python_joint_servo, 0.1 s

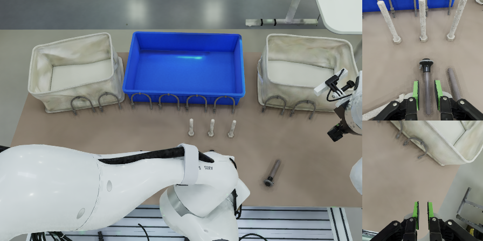R joints 29 -53 -16 -160 -40 119 3, 367 -409 190, 39 -23 -89, 47 -78 41, 16. L joints -42 10 -29 -133 79 130 -128, 303 -70 28, 76 -4 -65, -5 -100 -1, 28. Camera -1 0 853, 49 3 -87, 2 -100 -2
right.servo_j([0.506, -0.931, -0.282, -2.790, -0.696, 2.084, 0.045])
right.gripper.move(0.016)
left.servo_j([-0.737, 0.171, -0.503, -2.330, 1.371, 2.272, -2.238])
left.gripper.move(0.028)

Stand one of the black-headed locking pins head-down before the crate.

right.gripper.move(0.017)
left.servo_j([-0.737, 0.186, -0.498, -2.325, 1.392, 2.274, -2.254])
